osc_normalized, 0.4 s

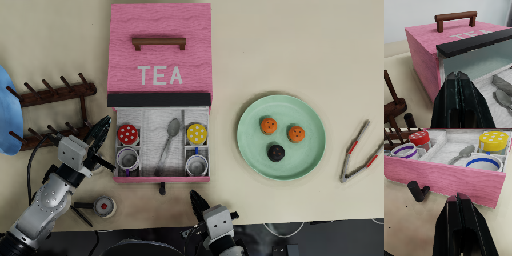R 198 -53 47, 84 47 -28, 45 -88 -14, 0. L 325 122 129, 87 -49 -6, -49 -87 -2, 0. Camera 93 -53 930, 27 1 -96, 4 -100 0

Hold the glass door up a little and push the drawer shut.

[0.040, 0.004, 0.002, -0.001, 0.000, 0.000, 1.00, 0.060, -0.034, -0.003, 0.000, 0.000, 0.000, 1.00]
